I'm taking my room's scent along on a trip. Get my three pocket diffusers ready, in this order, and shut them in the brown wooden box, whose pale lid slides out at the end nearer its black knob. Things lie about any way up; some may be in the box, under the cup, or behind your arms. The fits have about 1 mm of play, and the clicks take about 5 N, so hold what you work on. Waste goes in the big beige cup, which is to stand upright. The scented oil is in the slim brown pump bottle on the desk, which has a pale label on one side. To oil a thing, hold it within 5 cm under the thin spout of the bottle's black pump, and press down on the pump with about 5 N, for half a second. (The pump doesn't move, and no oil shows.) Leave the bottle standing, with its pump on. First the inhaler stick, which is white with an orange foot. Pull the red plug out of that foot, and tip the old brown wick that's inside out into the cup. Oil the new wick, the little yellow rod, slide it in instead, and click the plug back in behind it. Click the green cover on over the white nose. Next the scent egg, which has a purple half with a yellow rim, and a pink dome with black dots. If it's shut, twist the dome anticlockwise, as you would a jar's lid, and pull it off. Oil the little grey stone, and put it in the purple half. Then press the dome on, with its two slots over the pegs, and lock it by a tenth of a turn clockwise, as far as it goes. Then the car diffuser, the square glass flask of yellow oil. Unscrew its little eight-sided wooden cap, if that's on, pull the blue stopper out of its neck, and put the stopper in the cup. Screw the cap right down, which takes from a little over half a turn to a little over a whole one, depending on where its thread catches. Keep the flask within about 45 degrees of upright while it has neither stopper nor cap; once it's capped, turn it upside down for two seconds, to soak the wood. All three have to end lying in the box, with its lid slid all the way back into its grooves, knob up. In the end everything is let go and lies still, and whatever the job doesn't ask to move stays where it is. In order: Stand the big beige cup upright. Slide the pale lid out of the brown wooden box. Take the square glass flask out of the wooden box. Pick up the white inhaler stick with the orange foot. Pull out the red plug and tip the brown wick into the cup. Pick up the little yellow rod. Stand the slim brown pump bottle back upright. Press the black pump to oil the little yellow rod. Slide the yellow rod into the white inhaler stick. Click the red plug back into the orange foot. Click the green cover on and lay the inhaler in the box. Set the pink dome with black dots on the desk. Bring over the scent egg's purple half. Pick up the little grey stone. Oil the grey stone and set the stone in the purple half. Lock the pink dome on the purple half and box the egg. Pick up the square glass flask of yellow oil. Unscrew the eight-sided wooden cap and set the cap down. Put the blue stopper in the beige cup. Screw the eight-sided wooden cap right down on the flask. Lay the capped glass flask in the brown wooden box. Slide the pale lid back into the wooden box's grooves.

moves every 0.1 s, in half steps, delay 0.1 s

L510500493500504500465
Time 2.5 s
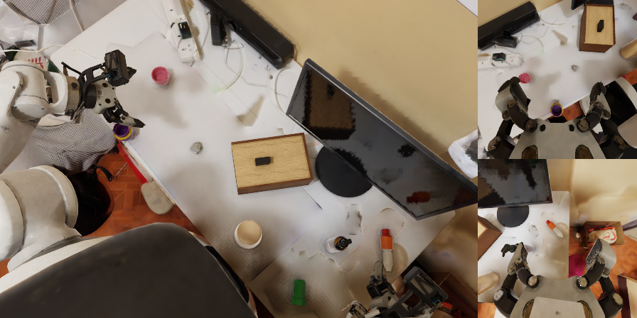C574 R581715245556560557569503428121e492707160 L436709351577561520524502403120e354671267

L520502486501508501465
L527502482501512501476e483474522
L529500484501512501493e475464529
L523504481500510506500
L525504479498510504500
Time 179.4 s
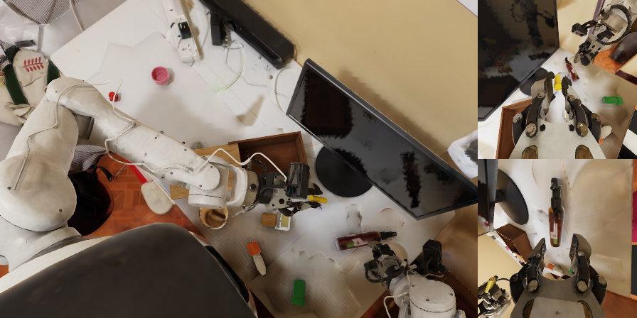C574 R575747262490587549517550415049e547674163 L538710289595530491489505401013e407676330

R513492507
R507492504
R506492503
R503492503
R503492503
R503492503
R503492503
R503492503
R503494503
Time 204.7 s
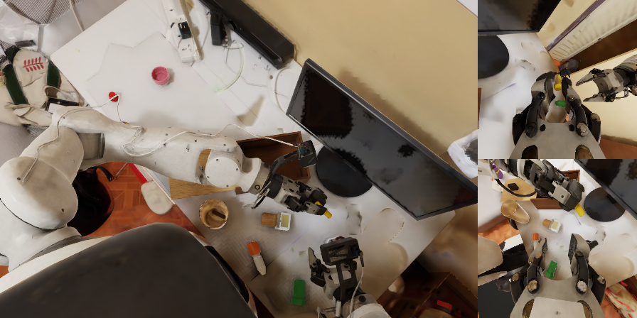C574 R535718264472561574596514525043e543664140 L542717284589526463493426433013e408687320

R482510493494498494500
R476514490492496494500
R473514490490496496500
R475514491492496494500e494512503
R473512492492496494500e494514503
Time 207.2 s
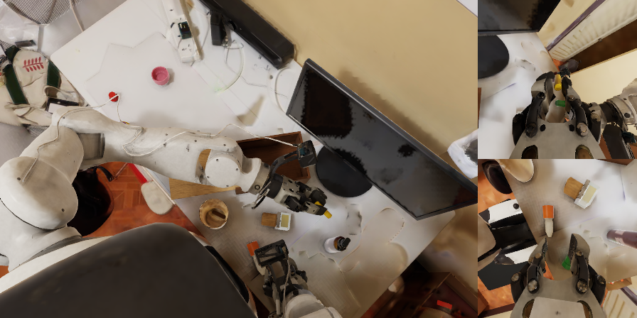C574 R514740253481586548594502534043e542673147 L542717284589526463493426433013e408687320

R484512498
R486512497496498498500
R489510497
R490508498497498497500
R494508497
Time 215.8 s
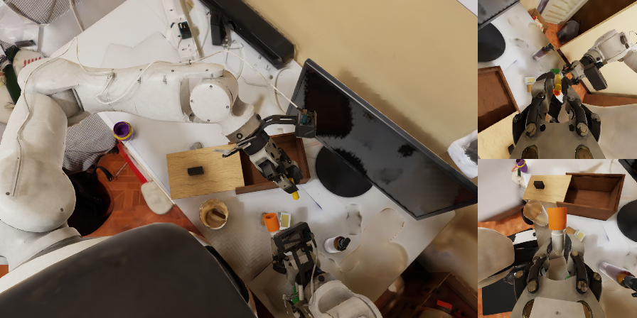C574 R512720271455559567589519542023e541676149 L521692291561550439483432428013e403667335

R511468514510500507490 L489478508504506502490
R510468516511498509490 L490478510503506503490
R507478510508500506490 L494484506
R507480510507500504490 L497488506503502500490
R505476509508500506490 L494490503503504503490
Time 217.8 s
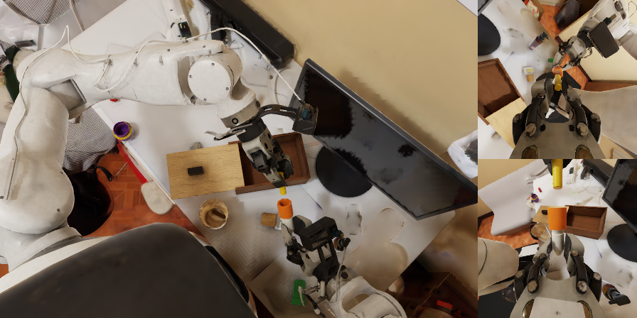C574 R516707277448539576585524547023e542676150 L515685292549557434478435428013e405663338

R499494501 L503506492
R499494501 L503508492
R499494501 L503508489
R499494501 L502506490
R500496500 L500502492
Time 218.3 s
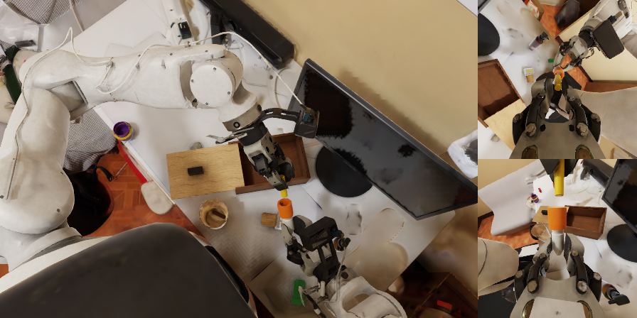C574 R516706277448539576585524547023e542676150 L515687291550557434478435427013e406664337

L500500494
Re496508501 L502500496
Re496508501 L502500496
hold
hold
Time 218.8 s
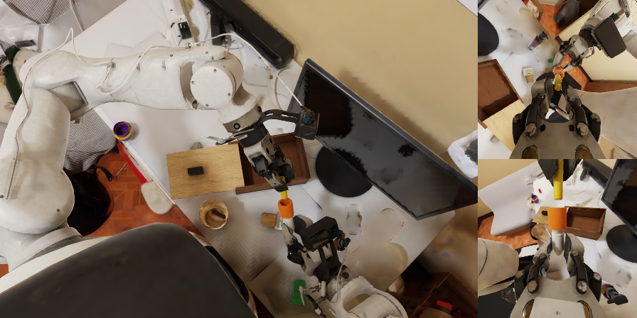C574 R517706277448539576585524547023e541677150 L515687291549557434478435427013e406664337

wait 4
L499502496501498499490
L497504491504496499490
L496508490
L497508491501500499490
L499510493501500499490
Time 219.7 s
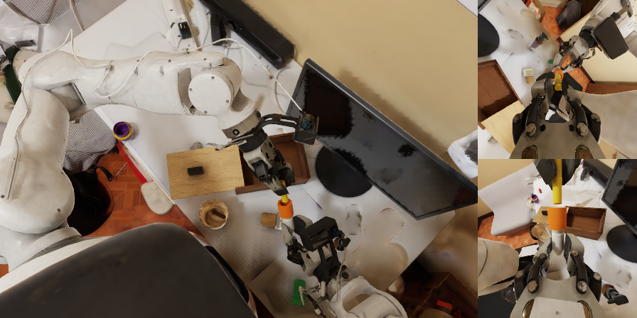C574 R517706277447539576585524547023e541677150 L516688289551557436479436426013e405664337

L499508493
L499508493
L500508494
L500508492
L502508493
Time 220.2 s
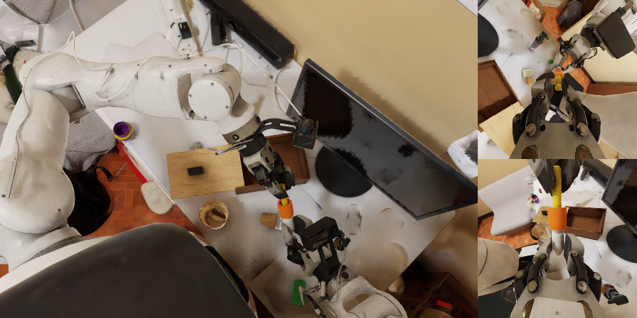C574 R517706277447539576585524547023e541677150 L516689287552558436478437425013e405665337

L500508494
L500508494
L502508493
L500508492
L500508492
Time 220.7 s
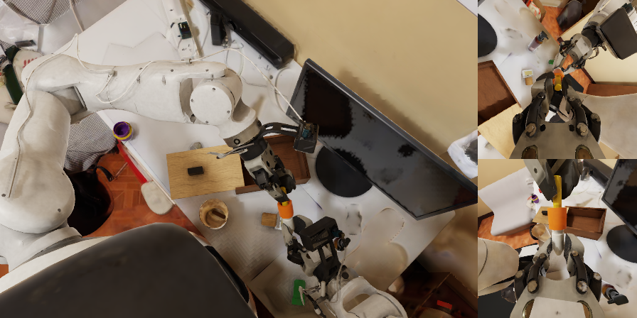C574 R517706277447539576585524547023e541677150 L516691286552558436478437425013e406666336

L500508494
L500504497500500500514
L499502499500500500512
L499502499500500500510
hold
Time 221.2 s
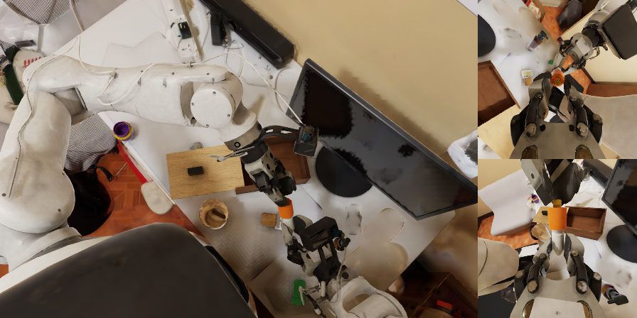C574 R517706277447539576585524547023e541677150 L516692285552557436478437425023e406666336

hold
hold
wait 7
L497492508
L493484515
L488482522
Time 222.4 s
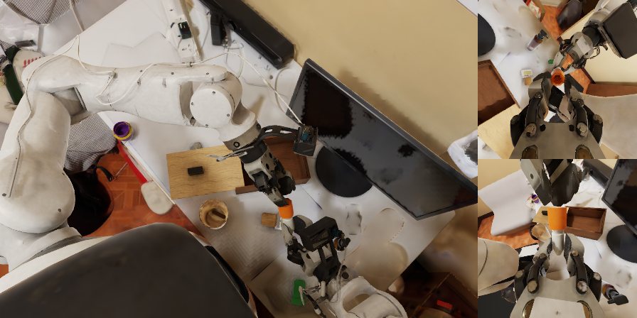C574 R517706277447539576585524547023e541677150 L516692285551558436479437426024e405666336

L485482525503500500500
L482484525
L484484524504502502500
L483494522506502503517
L483500522506502503517
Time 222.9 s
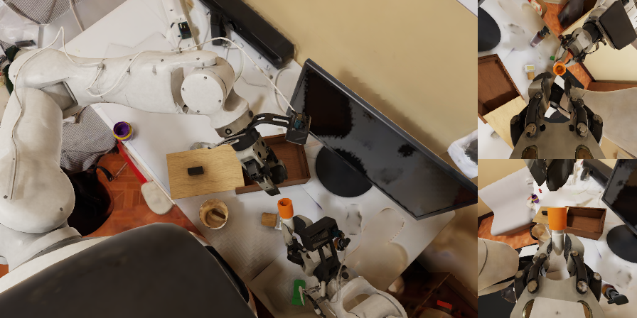C574 R517706277447539576585524547023e541677150 L512689290550559437479438425024e402662337

L478504521504502504511
L478506521506502506500
L478508521506502506500
L480506519506504506500
L481506521504504504500
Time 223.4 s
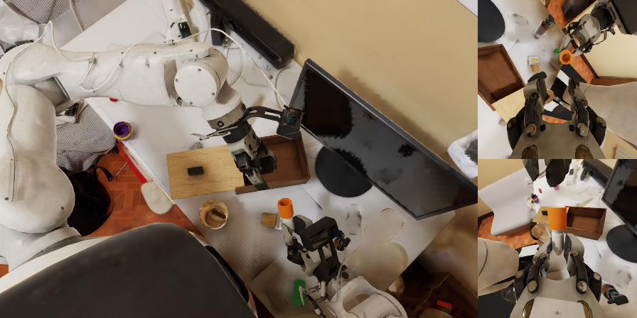C574 R517706277447539576585524547023e541677150 L506691295545565439480441422040e399659338

L481506521506502503500
L480508522507502504500
L478510518506502506500
L480510519506502506500
L477510519506504506500
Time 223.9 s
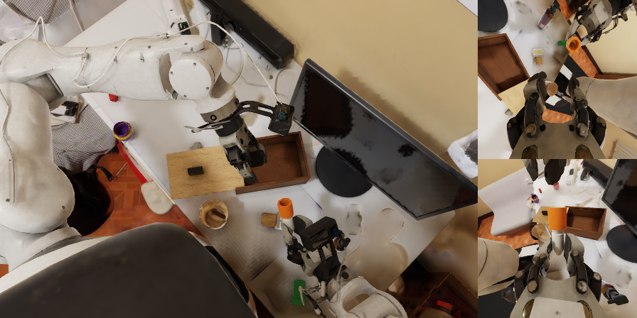C574 R517706277447539576585524547023e541677150 L501693299541569441480443420040e396656338

L478512521506502506500
L478512521506502506500
L477512519506502506500
L487508512
L486508514504502504500
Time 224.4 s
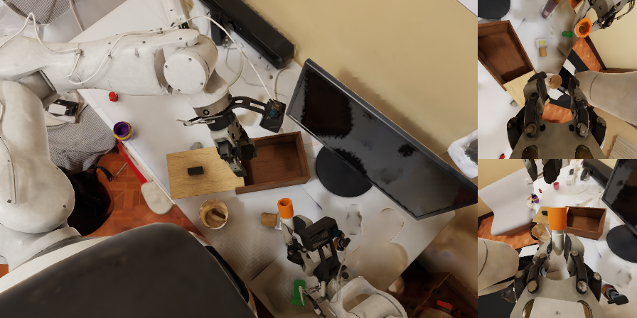C574 R517706277447539576585524547023e541677150 L495696303537574443481446418040e394654339

L480512517506504506500e493478504
L478512521506502506500e490474504
L480510522507502504500
L480510519507502504500
L478510521506502506500
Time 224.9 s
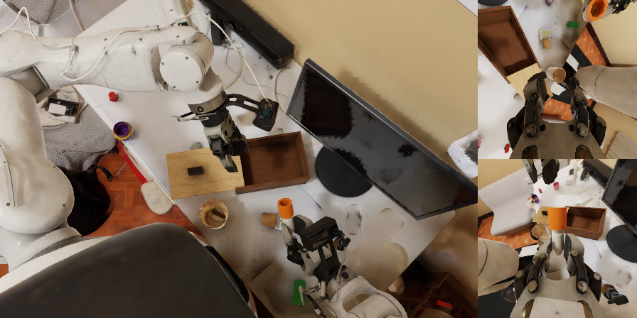C574 R517706277447539576585524547023e541677150 L490699307532578446481449416040e392650339

L477510519506504506500
L478510521506504506500
L488506514
L488506514504500504500e494482503
L481510518507502504500e493478501
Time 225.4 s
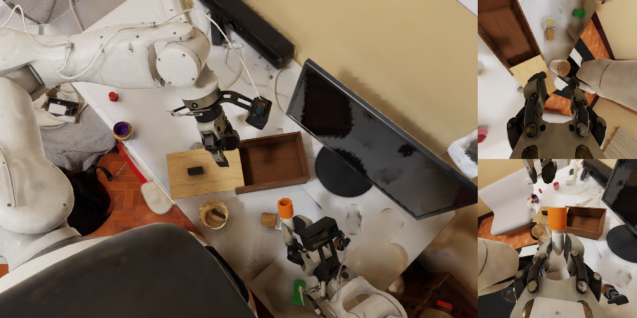C574 R517706277447539576585524547023e541677150 L486702311527581448481452415040e390648339

L478508521507502504500
L480510519506502506500
L480510519506504506500
L478510521507504504500
L478510521507502504500
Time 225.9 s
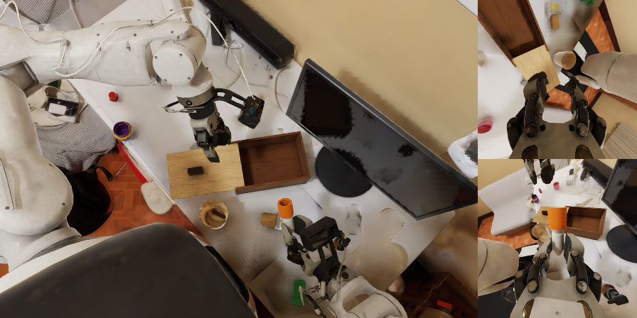C574 R517706277447539576585524547023e541677150 L480705315522585452480455413040e388645339

L477510519506502506500
L486506511
L486508514504502504500
L480510517506502506500e496482501
L477512519506502506500e494480500
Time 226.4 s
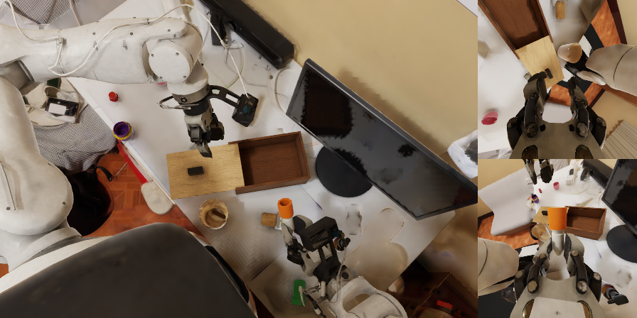C574 R517706277447539576585524547023e541677150 L476707318517588455480458411040e387644339

L480508522507502504500
L480510522507502504500
L478510521506502506500
L478510521506502506500
L477512519506504506500
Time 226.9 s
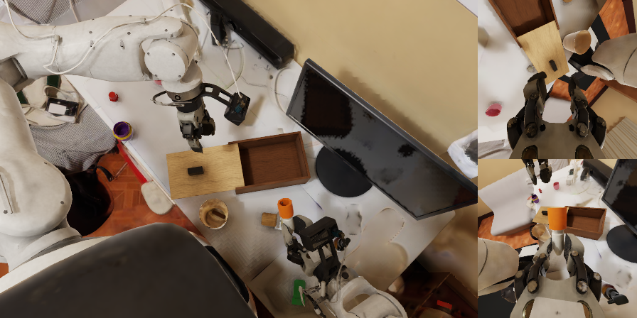C574 R517706277447539576585524547023e541677150 L471710322512590459480462410040e386641338

L484508512
L484508512504500504500
L481510518506502506500
L476512518506502506500
L477512519506502506500
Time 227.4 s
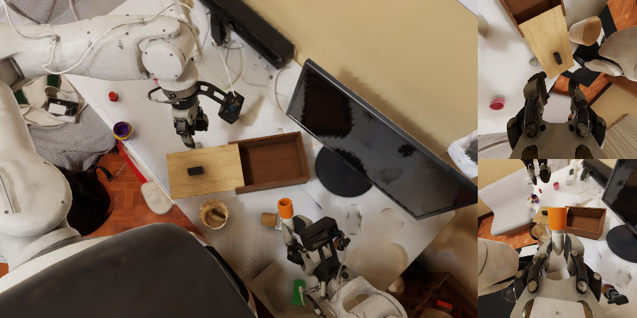C574 R517706277447539576585524547023e541677150 L466712326507593463479465409040e384640338

L477512519506502506500
L478512518506504506500
L476512518504502507500
L476512518504502507500e497486500
L483508514e497486500
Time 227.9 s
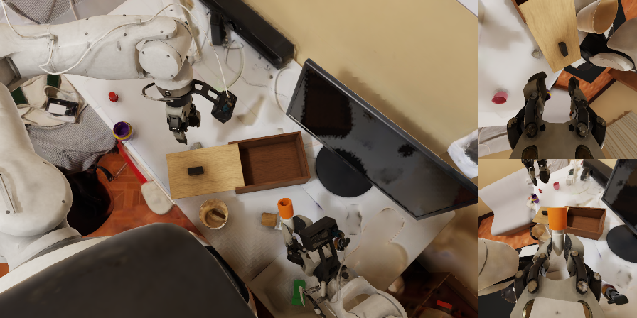C574 R517706277447539576585524547023e541677150 L460716330502594467478468408040e383639338

L488504517504502502500
L485506519506502503500
L478510521507502504500
L477510519506502506500
L476512518506502506500
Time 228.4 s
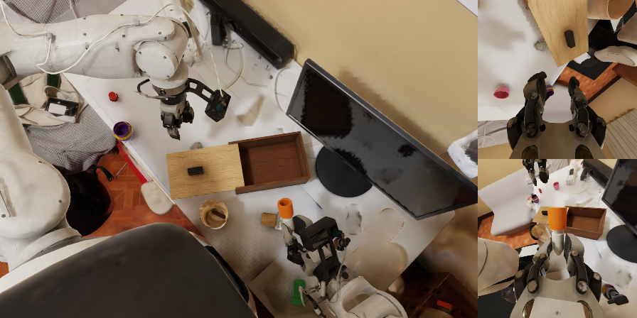C574 R517706277447539576585524547023e541677150 L455718334498596471477471407040e382638337

L477512519506502506500
L477512519506502506500
L477512519506502506500
L484506512503502506500
L483506514503502506500
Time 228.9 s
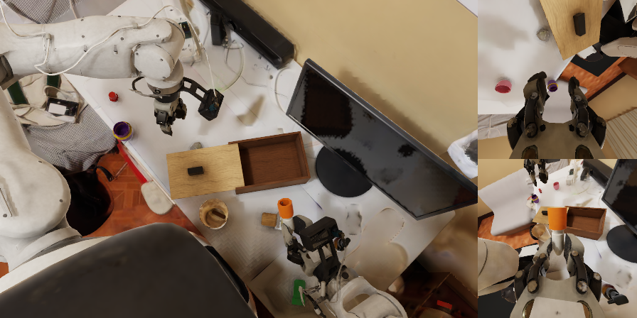C574 R517706277447539576585524547023e541677150 L450721338493597476476475406040e381637337

L481510515504502504500
L477512516506502506500
L476512518506502506500
L477512519506502506500
L474512519506502506500
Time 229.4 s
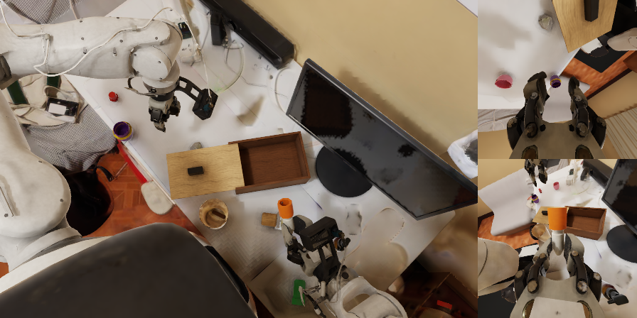C574 R517706277447539576585524547023e541677150 L445723342488597480475477406040e381637337

L476512518506502506500
L476512518506502506500
L486506511
L484506512504502504500
L481510518506502506500
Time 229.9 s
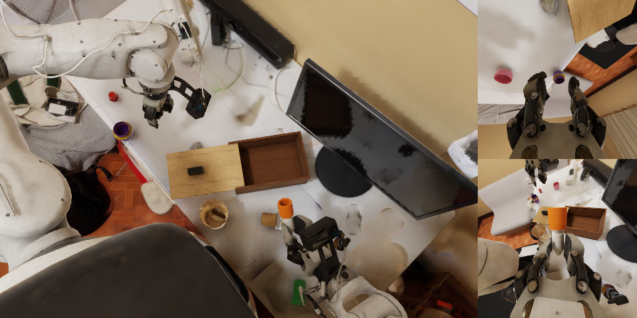C574 R517706277447539576585524547023e541677150 L440726345483597485474481405040e380636336

L476512518506502506500
L476512518506502506500
L476512518506502506500
L476512518506502506500
L476512518506502506500
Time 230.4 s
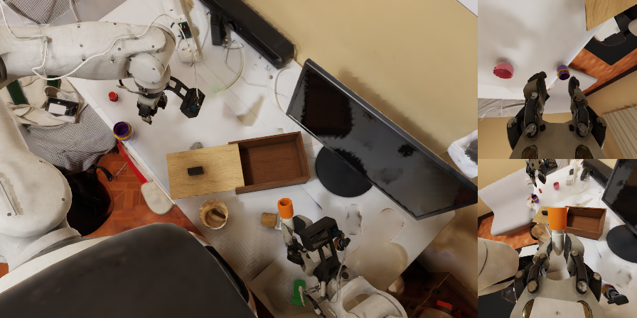C574 R517706277447539576585524547023e541677150 L435729350478597490472484405040e379636336

L476512518504502507500
L486506511
L486506511503502503500
L481510515504504504500
L476512518506502506500
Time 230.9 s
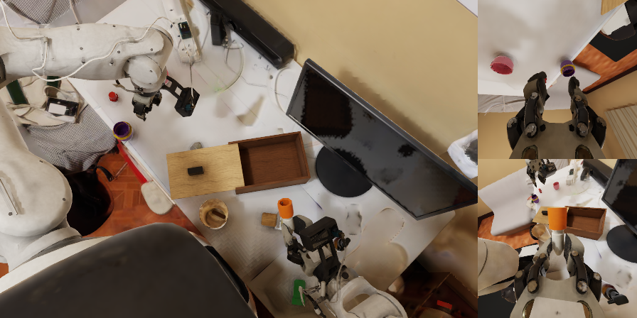C574 R517706277447539576585524547023e541677150 L430731353474596494470487405040e379636336

L476512518506502506500
L476512518506502506500
L476512518506502506500
L476512518506502506500
L476512518506502506500
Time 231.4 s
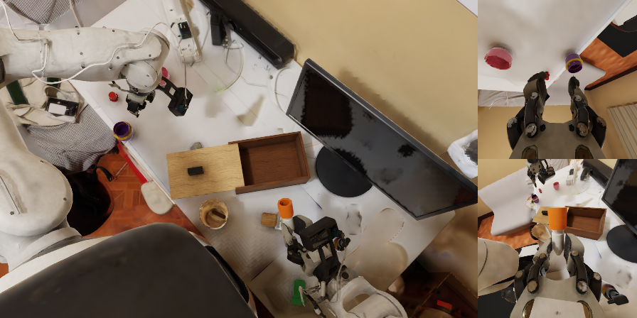C574 R517706277447539576585524547023e541677150 L425734358470595500468490406040e379636335

L486506511
L486506511501502504500
L480508517506502506500
L476512518506502506500
L477514514506502506500
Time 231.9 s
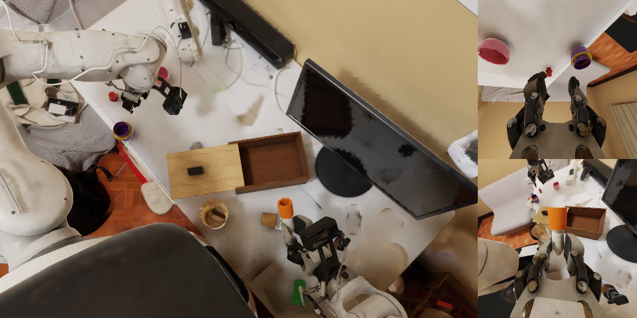C574 R517706277447539576585524547023e541677150 L420736361466594505467493406040e378636335

L476512518506502506500
L477512516506502506500
L477512516506502506500
L478512515503502506500
L486508511
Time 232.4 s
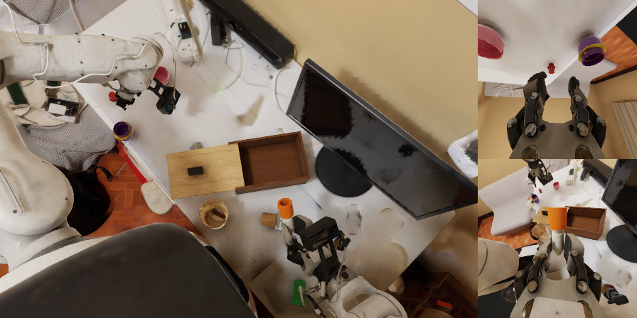C574 R517706277447539576585524547023e541677150 L414739366461592511464496407040e378637335

L487508510503502503500
L486510511504502504500
L484510510504502504500
L487508512504502504500
L487508510
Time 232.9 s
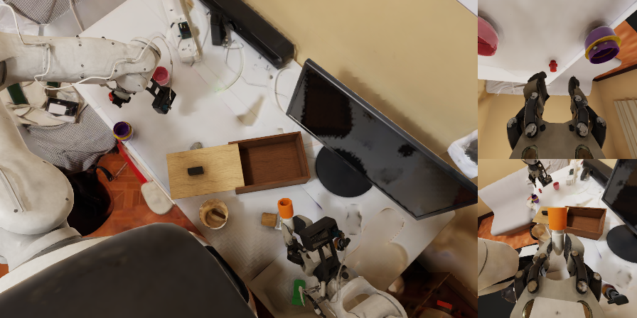C574 R517706277447539576585524547023e541677150 L411741368459590514463497407040e378637335

L489508508503500503500
L489506508
L490506507503500503500
L491504508
L494506506501502501500
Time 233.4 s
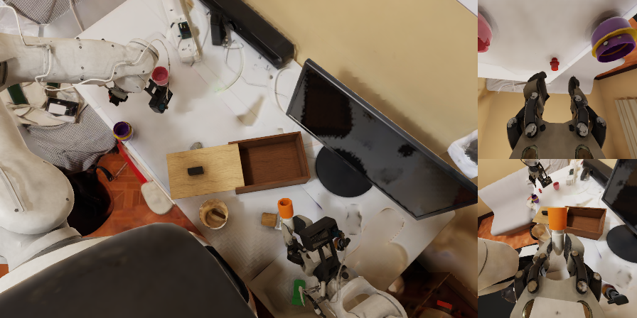C574 R517706277447539576585524547023e541677150 L408742370457589516462499407040e378638335

L493504507
L493506504501500501500
L491504505503500503500
L491504505
L493504507503502503500
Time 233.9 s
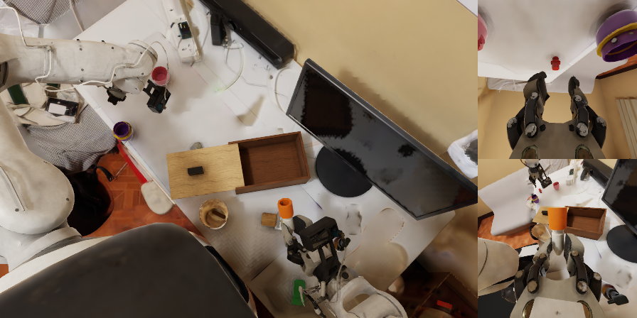C574 R517706277447539576585524547023e541677150 L406743372456588518461500408040e378638335

L493504507
L493506504
L491506505501500501500
L493504507
L497502503
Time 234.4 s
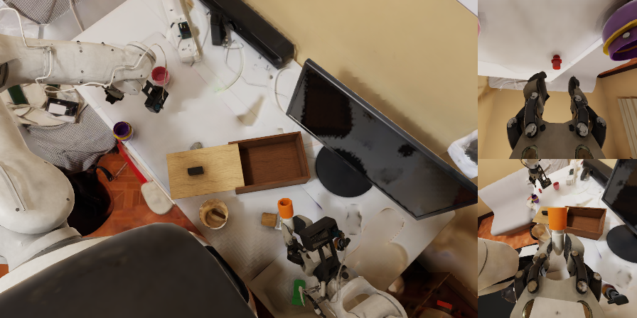C574 R517706277447539576585524547023e541677150 L404744373455587520460500408040e378638335

hold
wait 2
L496510504501498501500
L489518508501496501500
L489514505
L490512504500496500500
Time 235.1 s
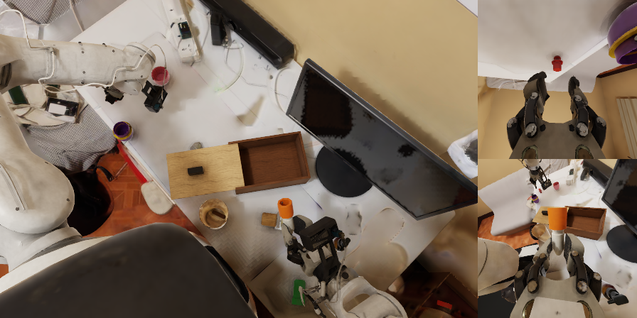C574 R517706277447539576585524547023e541677150 L403746374454586520461501408040e379640335

L491516505
L490516507499496501500
L489514505
L493512504
L491512503
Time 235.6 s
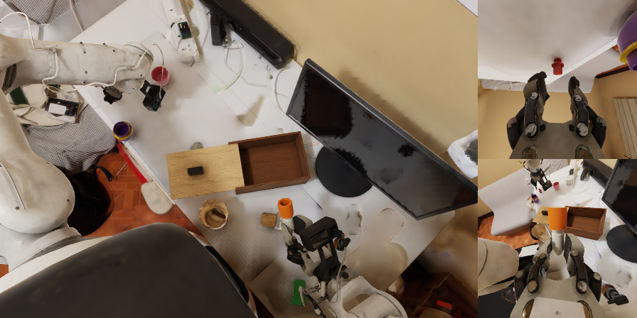C574 R517706277447539576585524547023e541677150 L401750376453586518464500407040e380641336

L494512503
L494512503
L496510501
L496508501
L494508503
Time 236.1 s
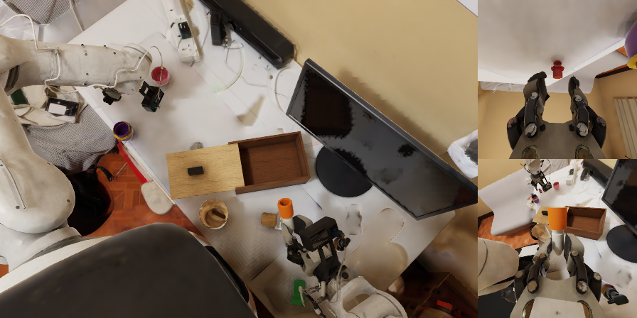C574 R517706277447539576585524547023e541677150 L399752376453586518464500407040e381642336

L496506501
L496508501
L497508503
L496508501
L496508501
